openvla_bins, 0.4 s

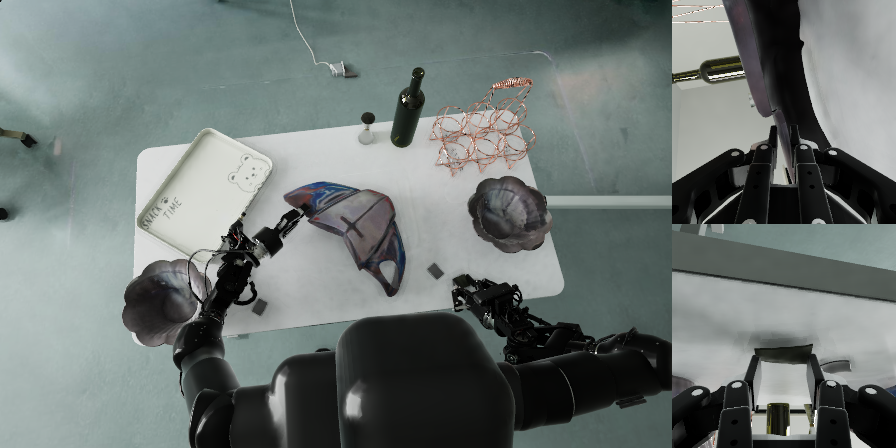R 347 157 1149, -23 -42 88, -94 32 -10, 38. L -89 -39 1161, 66 -64 40, -22 35 91, 15. Camera 1166, -1 -31 -95

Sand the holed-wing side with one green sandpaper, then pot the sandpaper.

117 113 101 134 118 127 0 128 128 128 128 128 128 0
